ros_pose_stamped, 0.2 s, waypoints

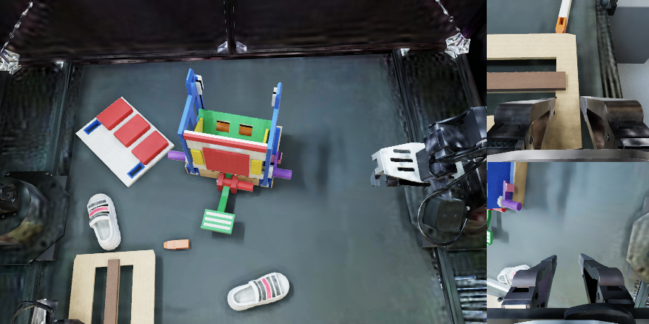R 2 -273 183, 0 29 -96, 4 -96 -29, 29. L -251 279 40, 2 -70 -71, -100 -2 -1, 24. Camera -231 -17 837, 39 0 -92, -3 -100 -1
right_pose: {position: {x: 0.0024, y: -0.2733, z: 0.1831}, orientation: {x: -0.989, y: -0.018, z: -0.004, w: 0.149}}
right_gripper: {position: 0.0291}
left_pose: {position: {x: -0.2507, y: 0.2791, z: 0.0399}, orientation: {x: 0.658, y: -0.649, z: 0.277, w: 0.263}}
left_gripper: {position: 0.0239}

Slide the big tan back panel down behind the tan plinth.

right_pose: {position: {x: 0.0025, y: -0.2732, z: 0.1833}, orientation: {x: -0.989, y: -0.018, z: -0.004, w: 0.149}}
right_gripper: {position: 0.0296}
left_pose: {position: {x: -0.2515, y: 0.2757, z: 0.0434}, orientation: {x: 0.661, y: -0.646, z: 0.275, w: 0.264}}
left_gripper: {position: 0.0000}
